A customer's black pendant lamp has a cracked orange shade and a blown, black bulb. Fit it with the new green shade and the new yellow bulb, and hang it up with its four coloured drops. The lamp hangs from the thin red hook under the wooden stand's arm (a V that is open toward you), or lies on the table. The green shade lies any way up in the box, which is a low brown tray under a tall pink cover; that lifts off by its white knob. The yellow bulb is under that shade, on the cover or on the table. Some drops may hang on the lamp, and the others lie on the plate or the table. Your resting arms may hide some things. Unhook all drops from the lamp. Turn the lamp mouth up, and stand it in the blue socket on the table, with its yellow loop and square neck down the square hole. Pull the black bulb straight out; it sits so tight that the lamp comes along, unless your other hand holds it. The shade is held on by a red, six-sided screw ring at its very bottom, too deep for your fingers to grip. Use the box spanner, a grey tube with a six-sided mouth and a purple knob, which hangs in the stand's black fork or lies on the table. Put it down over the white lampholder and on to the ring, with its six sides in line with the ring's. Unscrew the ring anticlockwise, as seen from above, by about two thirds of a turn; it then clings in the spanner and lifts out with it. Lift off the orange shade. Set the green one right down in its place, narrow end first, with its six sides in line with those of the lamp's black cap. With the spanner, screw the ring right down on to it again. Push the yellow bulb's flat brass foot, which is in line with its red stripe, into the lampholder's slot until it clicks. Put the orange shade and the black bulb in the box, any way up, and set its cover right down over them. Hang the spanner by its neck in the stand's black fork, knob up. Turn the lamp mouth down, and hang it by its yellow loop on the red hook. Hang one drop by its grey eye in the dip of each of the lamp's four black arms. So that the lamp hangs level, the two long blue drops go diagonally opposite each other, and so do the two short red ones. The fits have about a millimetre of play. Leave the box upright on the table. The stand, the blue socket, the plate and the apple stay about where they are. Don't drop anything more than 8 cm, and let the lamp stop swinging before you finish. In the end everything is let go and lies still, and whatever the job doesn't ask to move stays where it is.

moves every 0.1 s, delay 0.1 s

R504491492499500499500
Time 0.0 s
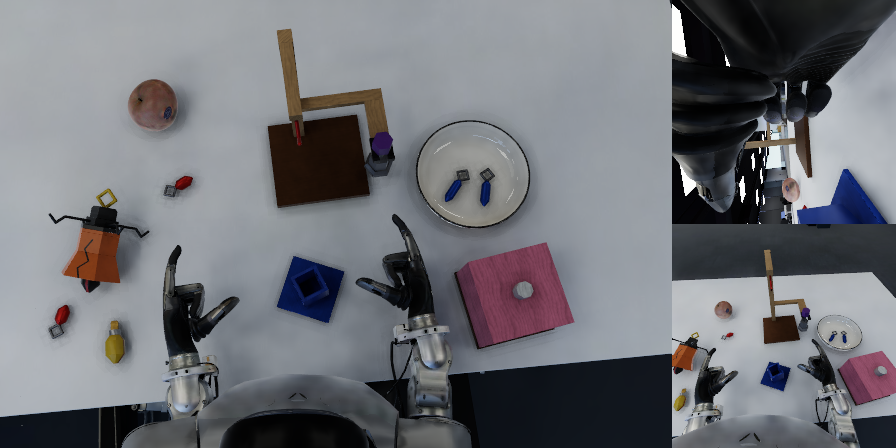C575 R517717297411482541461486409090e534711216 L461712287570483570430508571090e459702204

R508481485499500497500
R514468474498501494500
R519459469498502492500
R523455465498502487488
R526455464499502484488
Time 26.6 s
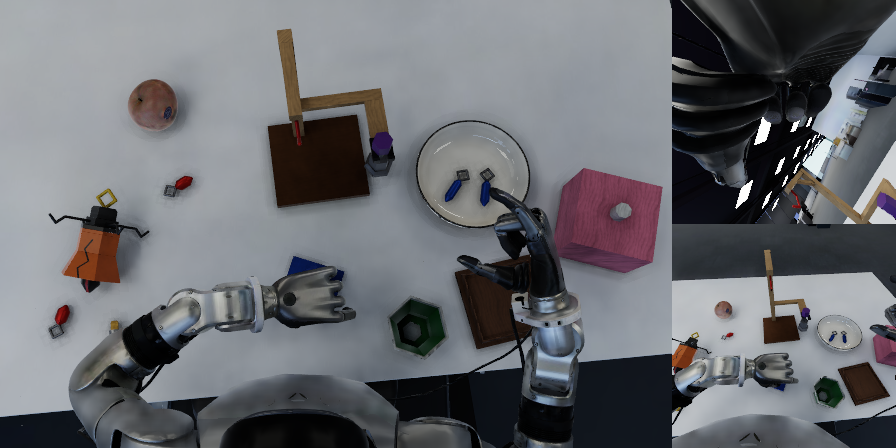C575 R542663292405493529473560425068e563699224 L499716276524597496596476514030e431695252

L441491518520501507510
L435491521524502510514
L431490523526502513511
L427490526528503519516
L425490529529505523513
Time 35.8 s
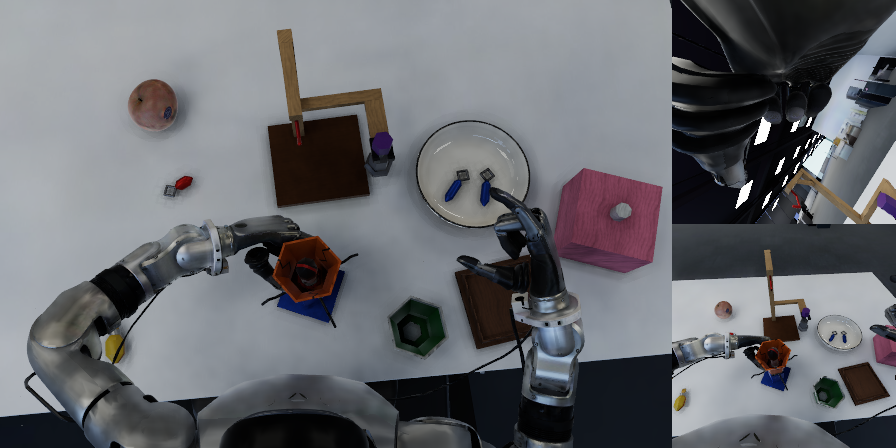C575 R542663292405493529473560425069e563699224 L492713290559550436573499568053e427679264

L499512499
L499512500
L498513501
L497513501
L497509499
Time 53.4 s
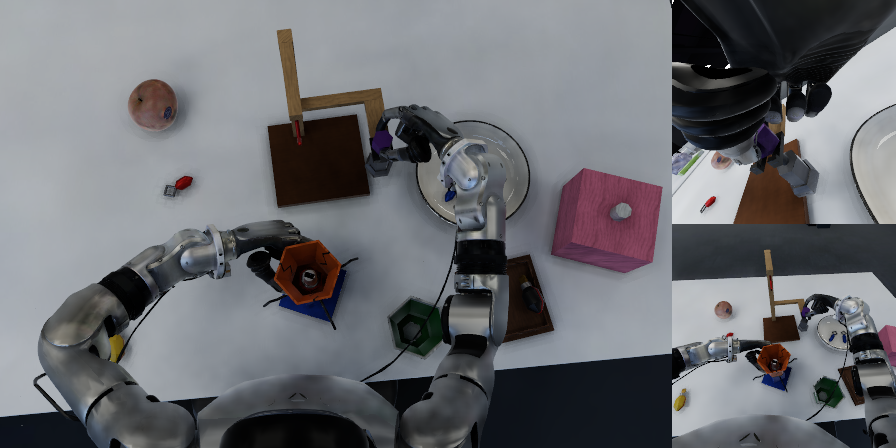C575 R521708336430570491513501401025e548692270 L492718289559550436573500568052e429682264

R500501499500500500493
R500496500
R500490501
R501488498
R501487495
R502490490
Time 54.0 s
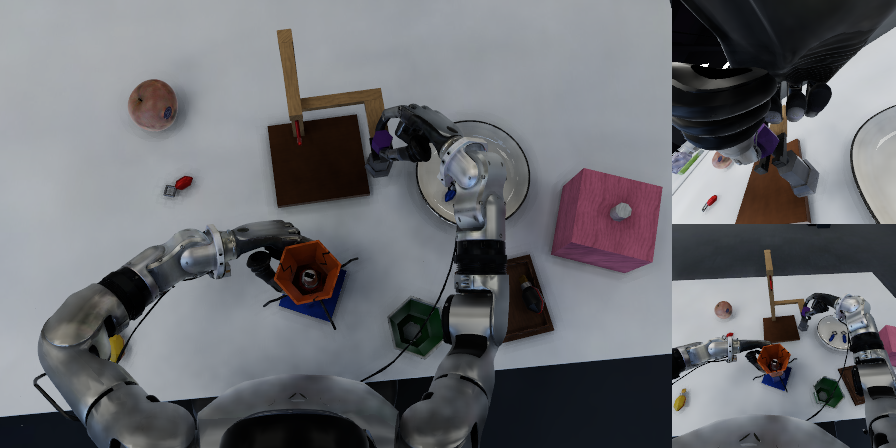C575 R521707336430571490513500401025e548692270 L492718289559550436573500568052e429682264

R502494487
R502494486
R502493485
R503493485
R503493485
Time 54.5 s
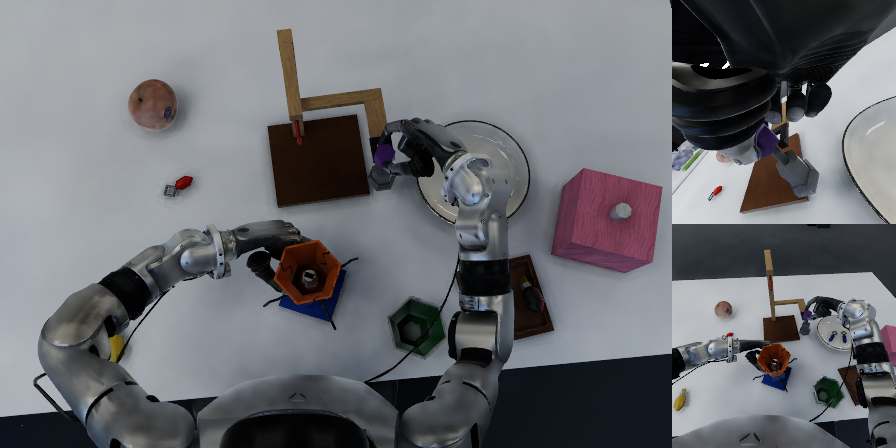C575 R522706329431571490513499401025e551696265 L492718289559550436573500568052e429682264

R502494486
R502494486
R502495491
R502495496
R502497499
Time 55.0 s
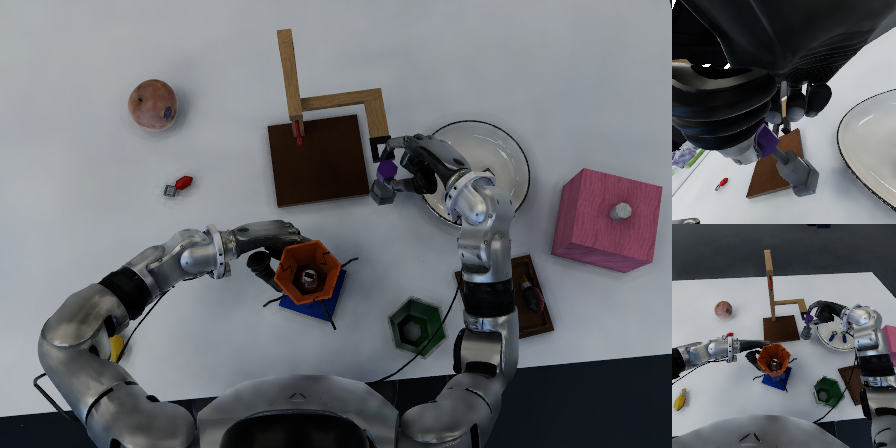C575 R522705324430571491513500401025e553699261 L492718289559550436573500568052e429682264

R503498500
R503498500
R503498500
R502499500
hold
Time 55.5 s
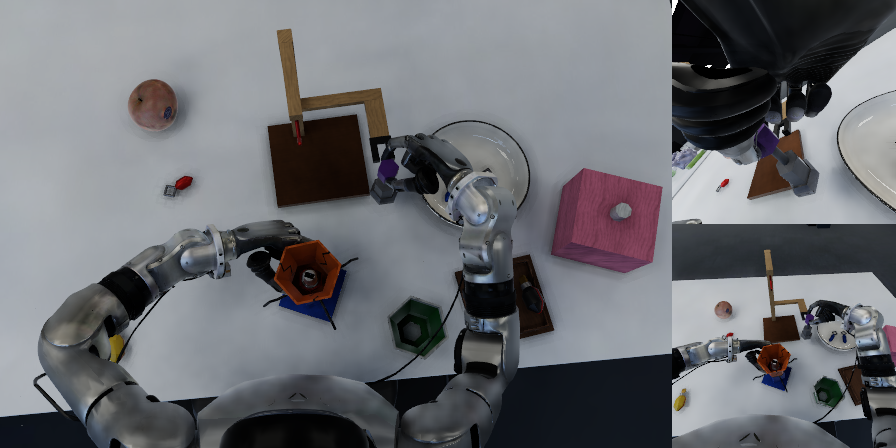C575 R522704324430571491513501401025e553699260 L492718289559550436573500568052e429682264

hold
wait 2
R497492494500499500490
R495483489
R492474484501497500490
R491470481502496500490
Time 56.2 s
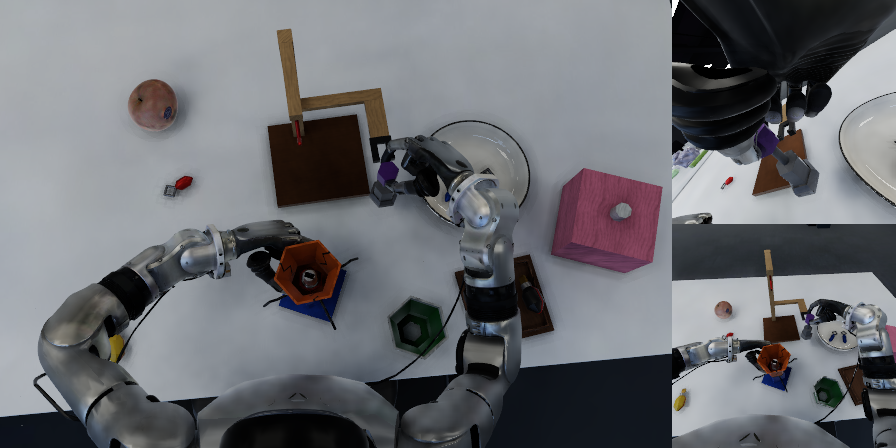C575 R522701321430571490514501401025e554698260 L492718289559550436573500568052e429682264

R487464477502494501490
R484458475503492502490
R478450470504487502490
R475447466504483502490
R469451464503481502490
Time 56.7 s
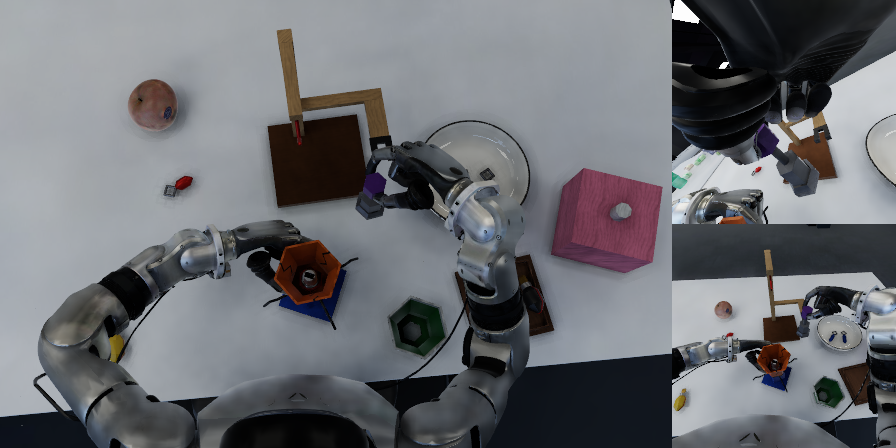C575 R515683310431570484528506404025e555694263 L492718289559550436573500568052e429682264

R465457463501480501490
R461474461498481499490
R458489459496483498490e494480515
R466511465495486497490e497495505
R473524471495489496490
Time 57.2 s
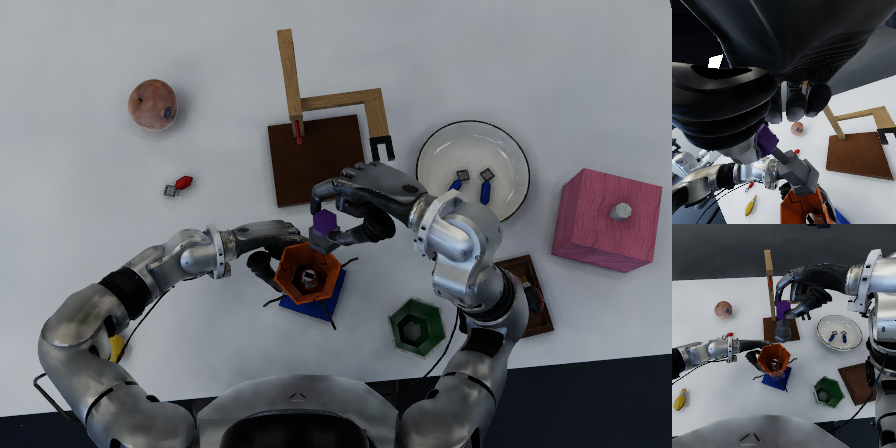C575 R501667295437571468553509415025e552685272 L492718289559550436573500568052e429682264

R484529484496493498490
R492527493498495499490
R497516500
R498505502
R499500503
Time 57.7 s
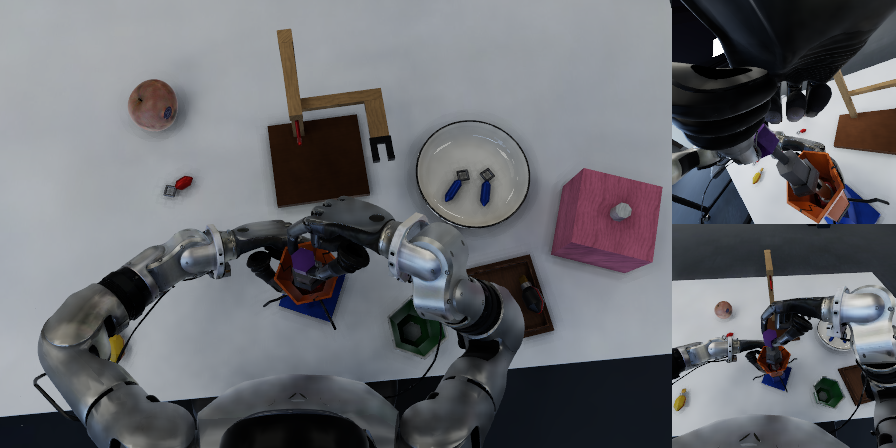C575 R495678286445572457564502423025e552690269 L492718289559550436573500568052e429682264

R499500503
R499500503
R499500503
R500500503
R500500502
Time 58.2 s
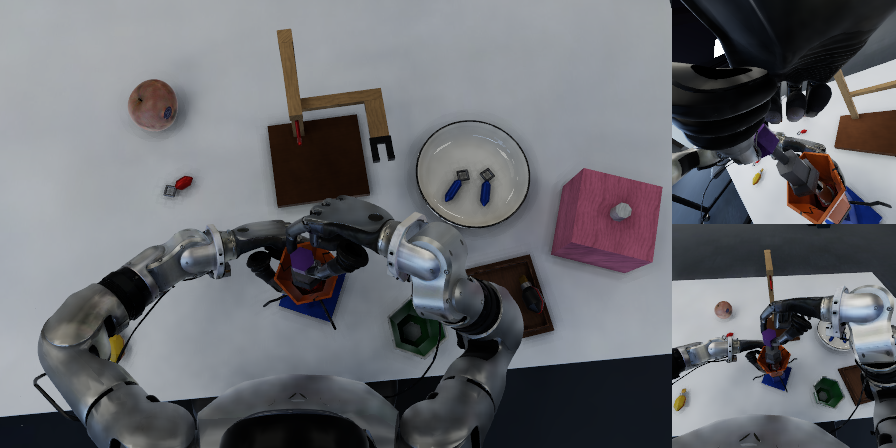C575 R494678286445572457564503423025e552690269 L492718289559550436573500568052e429682264

hold
hold
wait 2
R501502501500505500490
R501503503499510500490
R501507502499510500490
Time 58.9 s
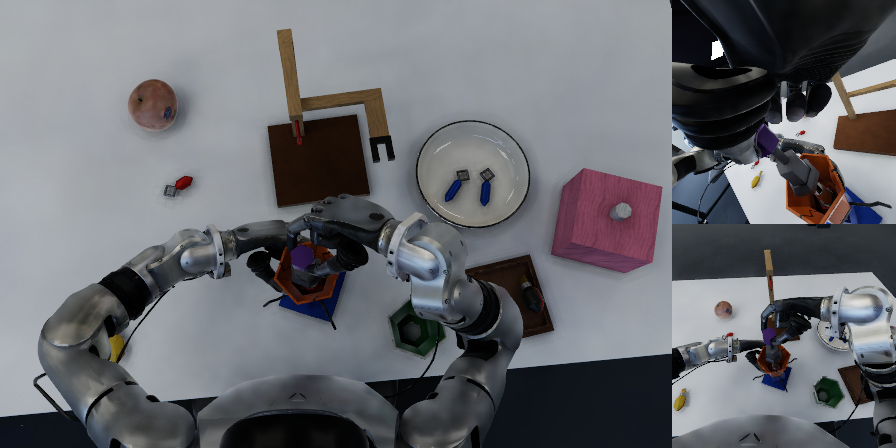C575 R494678287443571458562503421025e552690269 L492718289559550436573500568052e429682264

R501511501500507500490
R501517500500503500490
R501520500
R500522500
R500522501
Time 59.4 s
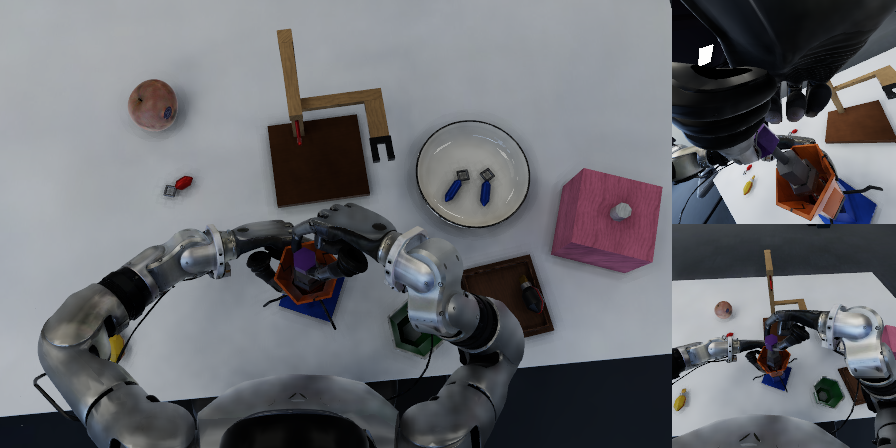C575 R495685288439570462553501415025e553695264 L492718289559550436573500568052e429682264

R499521500
R499519500
R498513500502496499490
R498509500502493499490
R499507498502493500490
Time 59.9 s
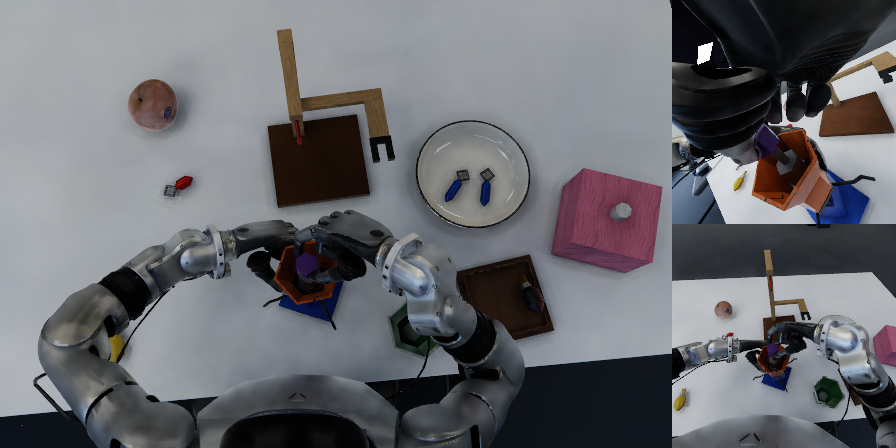C575 R495694288441571462555501416025e554700258 L492718289559550437573500568052e429682264

R500507497501495501490
R501505498
R501505500500500500490
R501503500500504500490
R500503500500507500490
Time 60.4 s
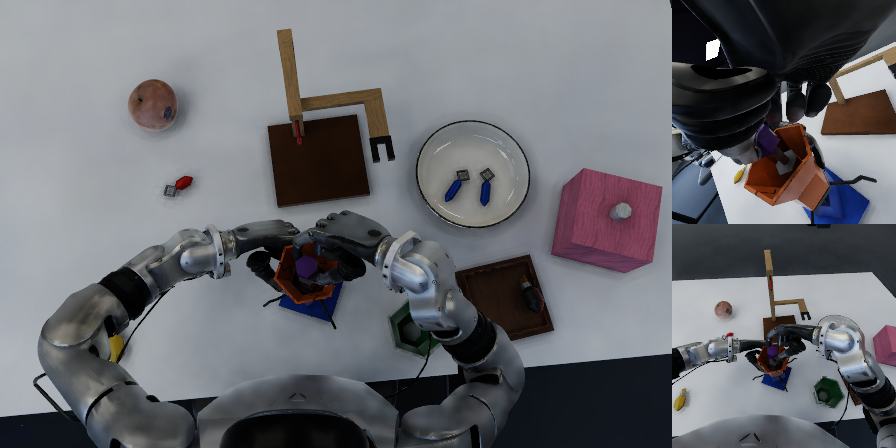C575 R495696288442571460558503419025e554701256 L492718290559550437573500568052e429682264

R500503499500506500490
R500503500499503500490
R500503500
R500503500
R500503499
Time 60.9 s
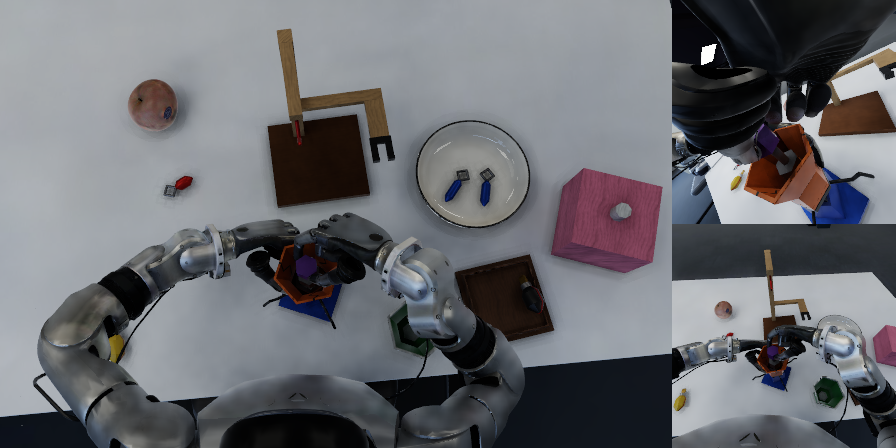C575 R495696288440571464554503416025e554701255 L492718290559550437573500568052e429682264

R500503499
R500503500
R500503500
R500503500
R500503499
R500503499
R500503499
R500503500
R501502500500492500490
R502500501501483500490
R502500501500474500490
R502500501500471500490
R502501501500468500490
R502502500500466500490
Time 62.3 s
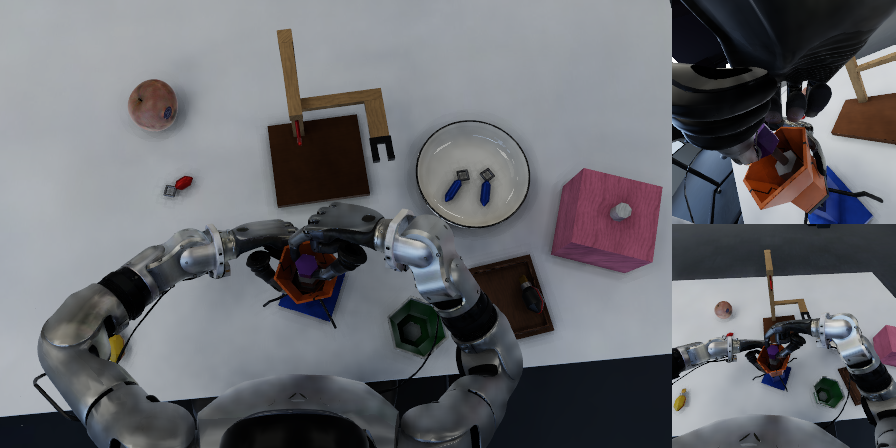C575 R495696288451571449574503433025e554699260 L492718290559550437573500568052e429682264

R502502500500465500490
R502502500500465500490
R503502503500467499490
R505502505501469499490e472472528
R504502501500471500490e478467524
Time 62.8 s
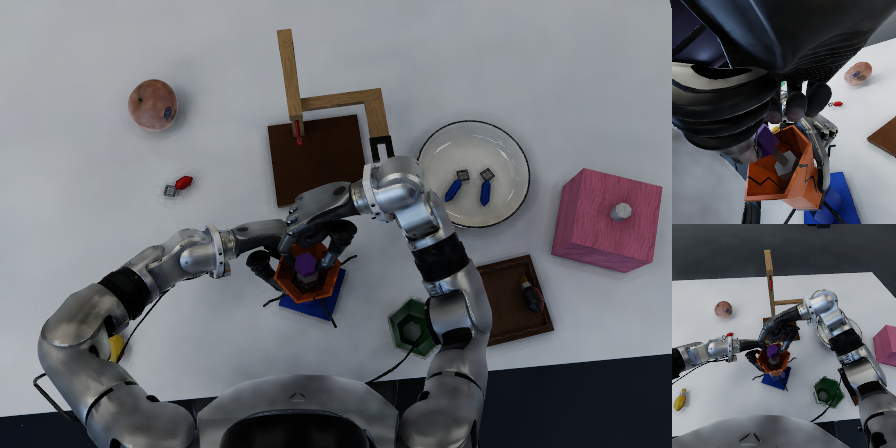C575 R495696289488572431599503485025e542690273 L492718290560550437573500569052e429682264

R502502495498473501490
R502503494498483501490
R502503496497494501490
R501502497498498501524
R501502497499498499524
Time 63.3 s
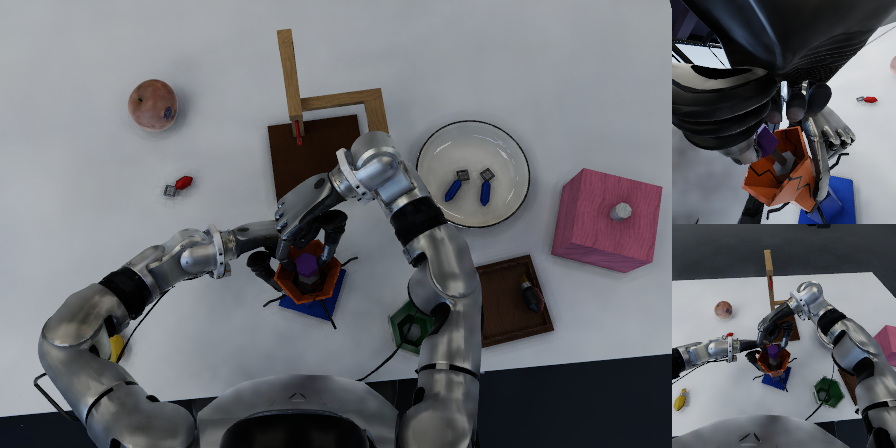C575 R495696289506571430599503512027e536679280 L492718289559549436573500568052e429682264

R501500498500498500514
R500497500
R500497501
R500497501
R500498501
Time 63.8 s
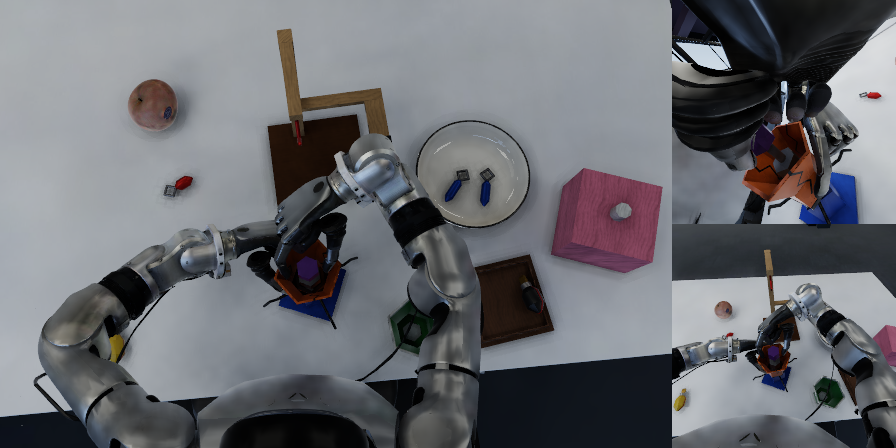C575 R495697288508571430599502513042e537679280 L492718289559550436573500568052e429682264

R500500501502513499500
R501502503503526498500
R502505500503538496500
R497504496501543499500
R496502495500546499500
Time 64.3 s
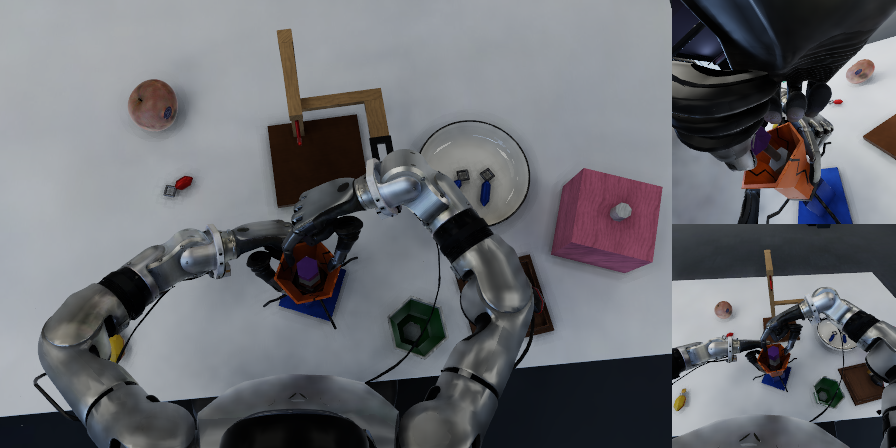C575 R497697290484572433597501478042e552676275 L492718289559550436573500568052e429682264

R494500495500547500500
R493499497500544501500
R493498499500541502500
R494497501499525502500
R499500501500512501500
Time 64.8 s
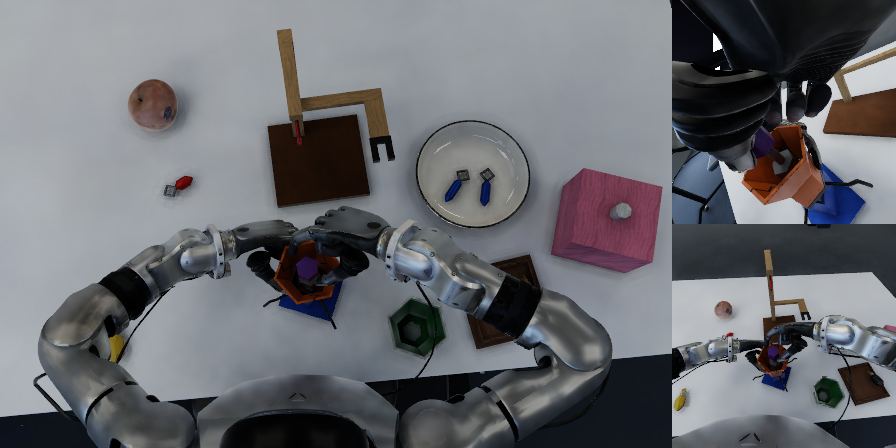C575 R495696288446572456563501423042e568670261 L492718289559550436573500568052e429682264

R501500503501504500500
R501499503
R501500504
R501499503
R501500503
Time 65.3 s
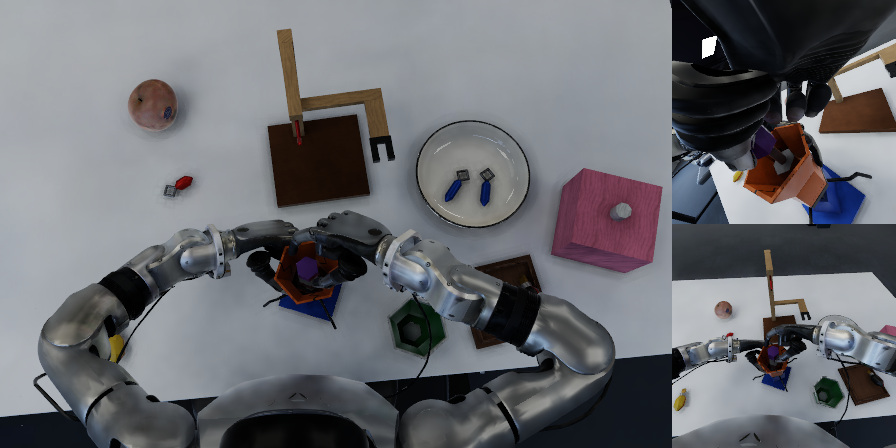C575 R495696288443571459558500419042e568670260 L492718289559550436573500568052e429682264

hold
hold
hold
hold
R499500498500497500500
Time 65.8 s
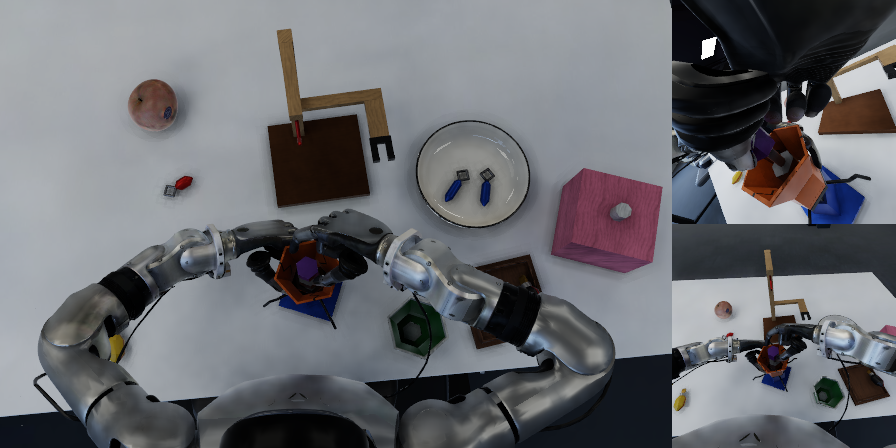C575 R495696289443571460558501418042e568670260 L492718289559550436573500568052e429682264

R499499496500494500500
R499500496499495500471
R500500498500497500471
R500500499500499500489
R500500499500499500494
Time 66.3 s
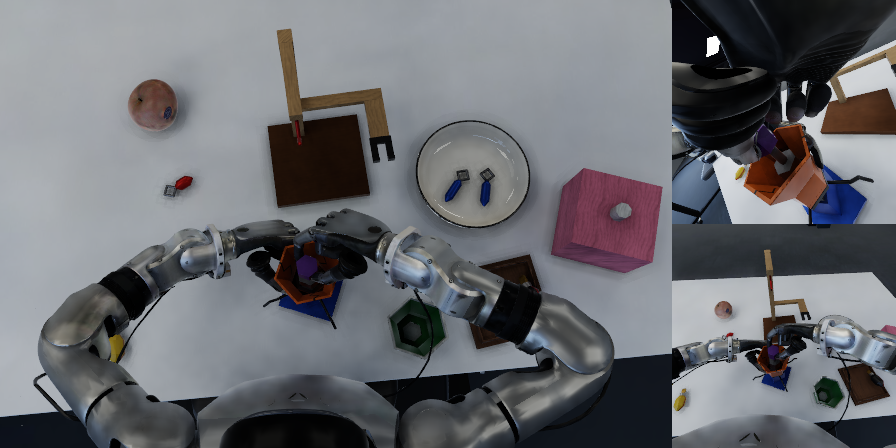C575 R495696288444571458561501421024e568670260 L492718289559550436573500568052e429682264

R500500499499499500494
R500500499499499500494
R500502499500492499504
R501503499500485499500
R501503500500477499500
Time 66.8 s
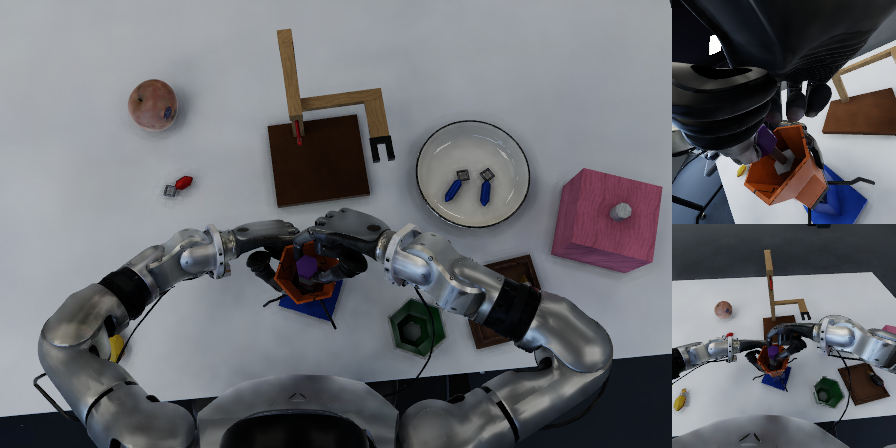C575 R495696288446571455565501424025e567671261 L492718289559550436573500568052e429682264

R502503501500474499500
R502502501500472499500
R502502501500471499500
R502503502500471498500
R502503502500471499500
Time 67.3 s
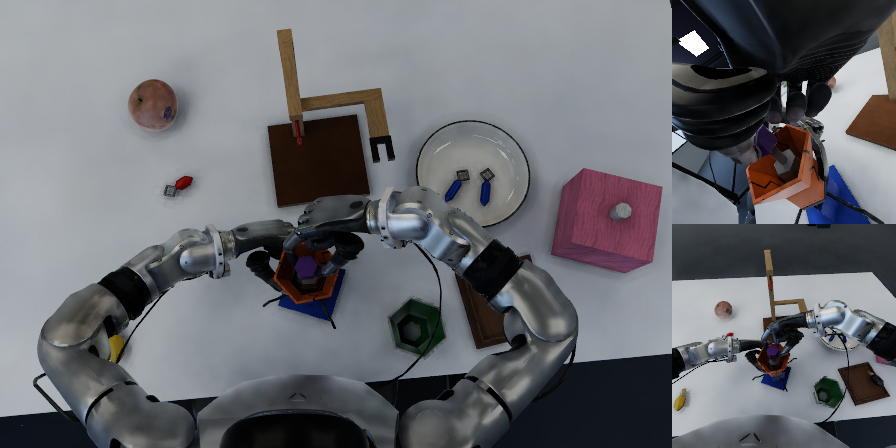C575 R495696288470572437591502458025e559675270 L492718290559550437573500568052e429682264

R502503502499472499500
R502503502499473499500
R502502501499476499500
R502501500498479499500
R502501500499488499500
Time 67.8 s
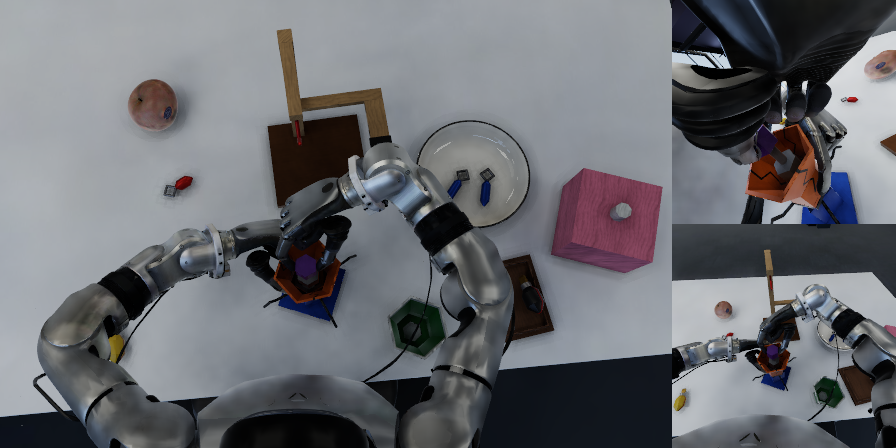C575 R495696289499572430600501499025e544678279 L492718290559550437573500568052e429682264

R502502500499495499500
R502502499499498500525
R501502498499498499525
R500500498499499500512
R499498499
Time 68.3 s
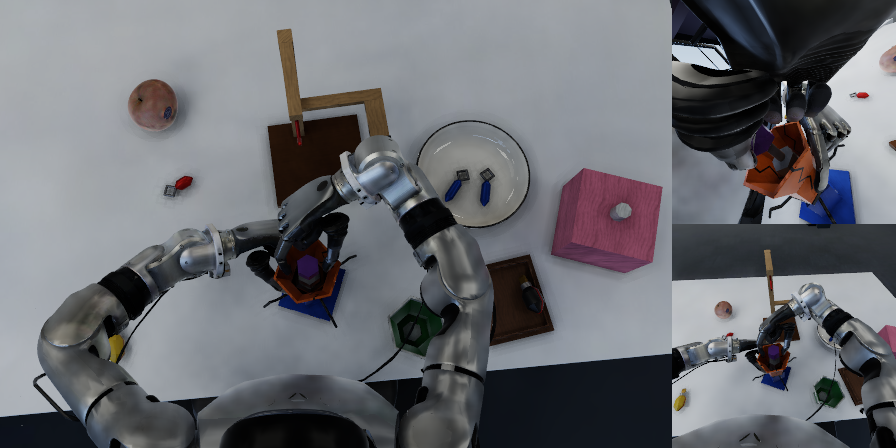C575 R495697289505571430600500507041e539678280 L492718290559550437573500568052e429682264

R499498499
R500498500
R501499501502513500500
R501500502504527500500
R503504499503538498500
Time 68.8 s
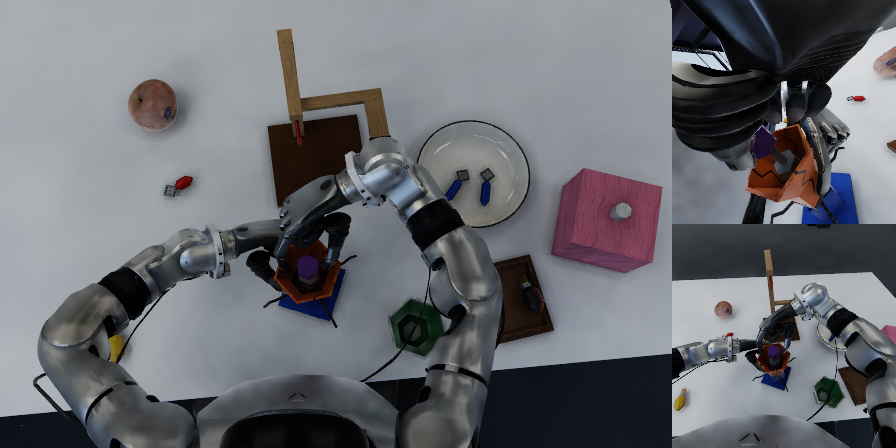C575 R496696289496571430600501496041e544677278 L492718290559550437573500568052e429682264

R498504495502543499500
R498503495501547499500
R496502495501547499500
R494499497500544501500
R493496499500541503500
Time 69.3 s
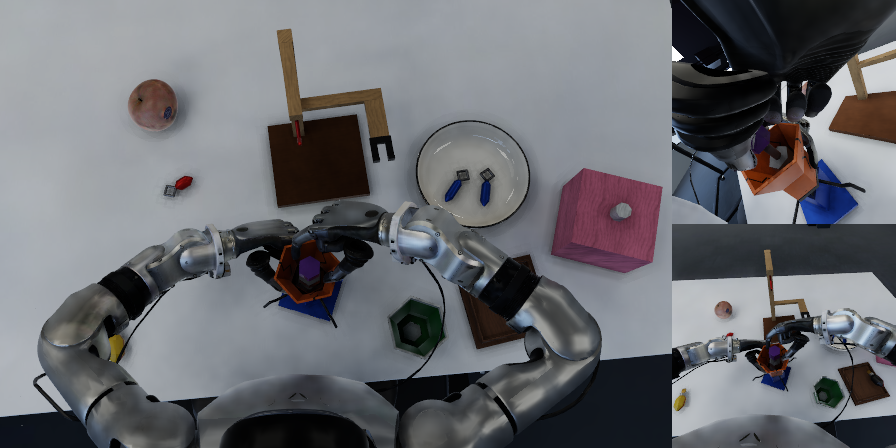C575 R497697288454572449574500433041e566671263 L492718290559550437573500568052e429682264

R495498500500525502500
R499500501500511500500
R501501503501504500500
R501500502
hold
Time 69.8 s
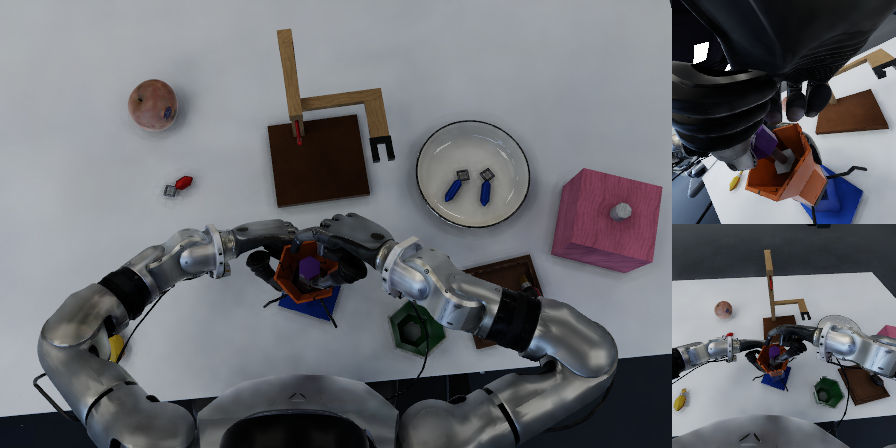C575 R495696288440571463552500415041e569669260 L492718290559550437573500568052e429682264

R501500502
R501500502
hold
hold
R502500500501504499500
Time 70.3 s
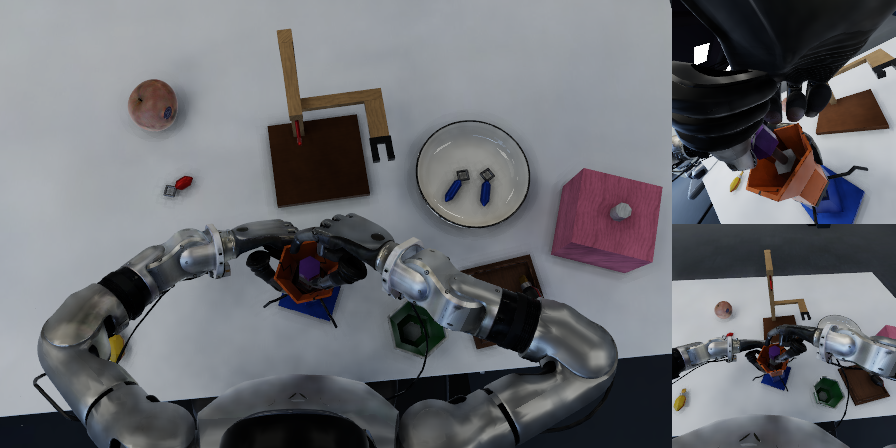C575 R495696288439571464552501414041e569670259 L492718290559550437573500568052e429682264

R502500498500507499500
R501500497499506500472
R500500497499502500472
R500500499499501500489
R500500499499500500494
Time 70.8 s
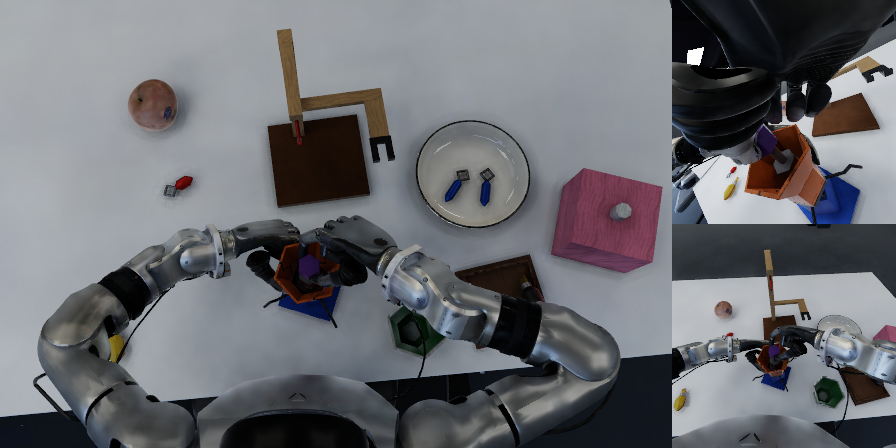C575 R496696288438572469546502411025e569669259 L492718290559550437573500568052e429682264

R500500499499500500494
R500500499499500500494
R501502499500492500504
R502503499500484499500
R501503500501477499500
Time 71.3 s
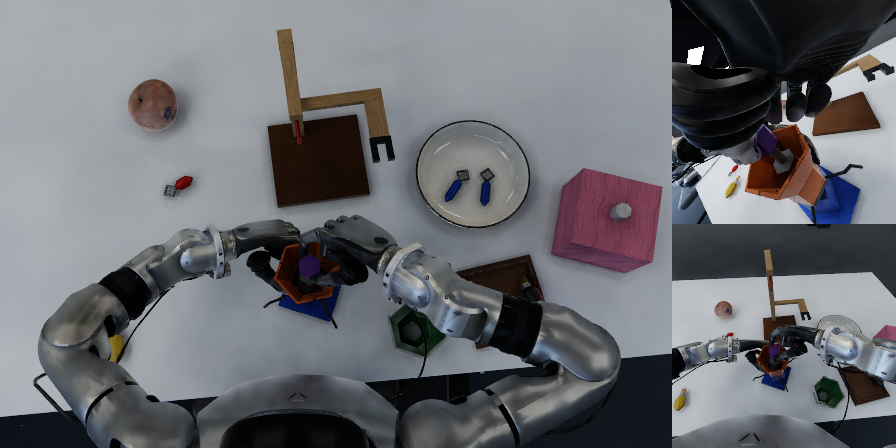C575 R496696288438571467547501412025e569669259 L492718290559550437573500568052e429682264

R500503501500474498500
R499503501500471499500
R500503501500469499500
R500503502500469499500
R500503503501469499500
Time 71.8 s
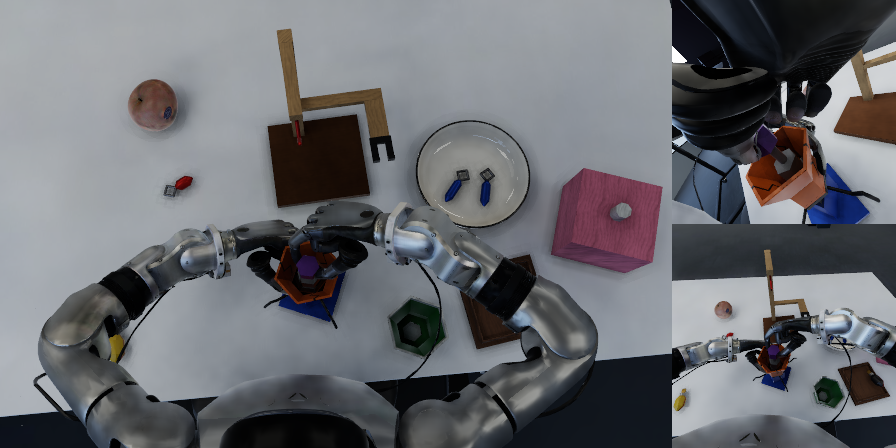C575 R495696288459571443581501442025e564673265 L492718289559550436573500568052e429682264

R500503503501469499500
R501503502500470499500
R501503501499472500500
R500502501499473500500
R501502501499476500500
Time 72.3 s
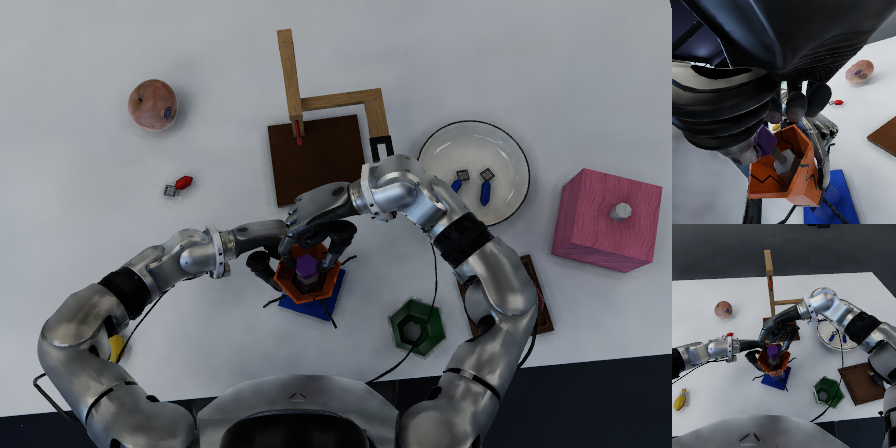C575 R495696289490572431599501486025e550677276 L492718290559550437573500568052e429682264

R501501500499478500500
R501502500499487500500
R502502500499494499500
R501502499500498500525
R500502498500498499525
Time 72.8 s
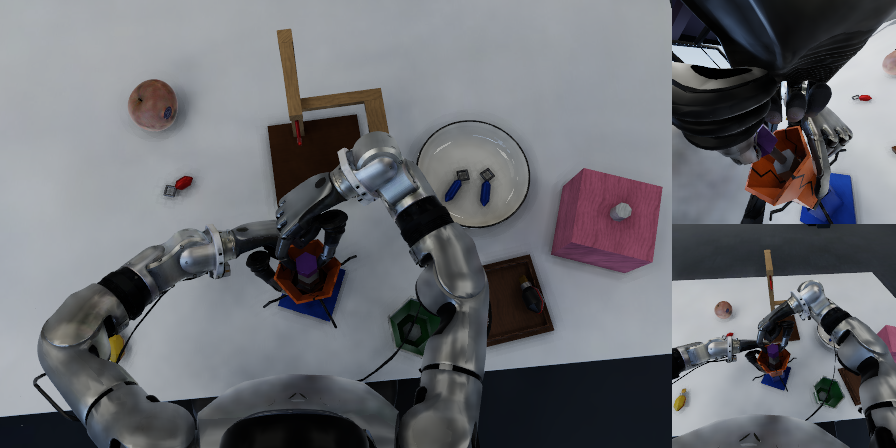C575 R495696289505571430600501508028e538678280 L492718290559550437573500568052e429682264

R499501498500499499512
hold
hold
hold
R500500501502513500500
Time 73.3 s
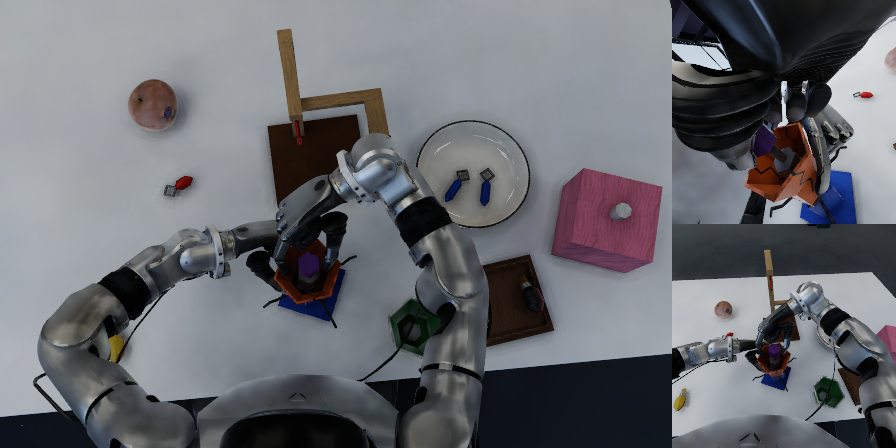C575 R495696289507571429600500509041e537678280 L492718290559550437573500568052e429682264

R501501501504526501500
R503503499503538499500
R498502495501543500500
R497501495500547500500
R496500495500548500500
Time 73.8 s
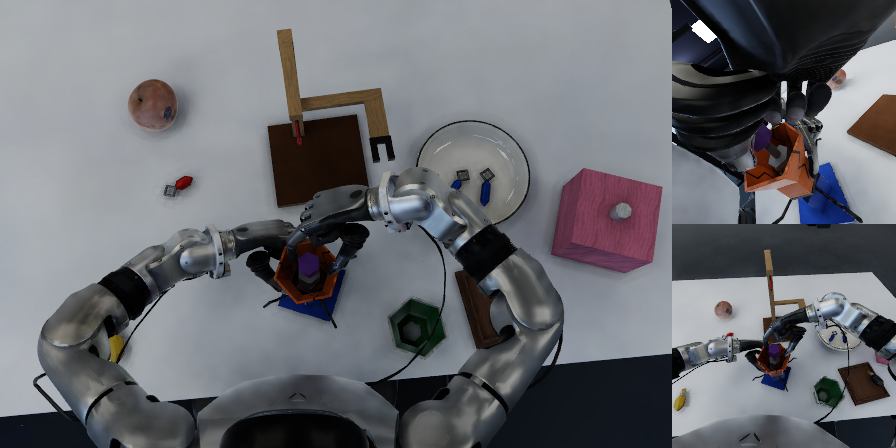C575 R498697290472573437591499459041e559674271 L492718290559550437573500568052e429682264

R493498497500544502500
R492495499500541503500
R494496500499525503500
R500500500499512500500
R501501502500504500500
